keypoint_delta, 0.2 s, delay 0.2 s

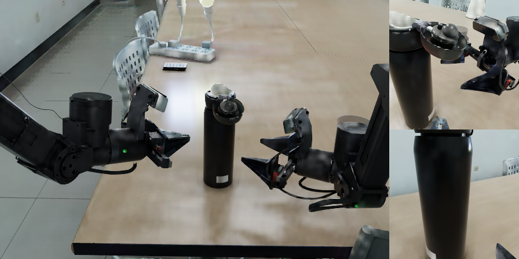R 130 439 755, -87 3 49, 49 3 87, 89. L -22 374 684, 85 17 50, 51 -2 -86, 0. Camera 536, 0 46 89, 100 0 0

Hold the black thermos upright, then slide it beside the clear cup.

R496500507500497491493495495 L506498504503499492504499493
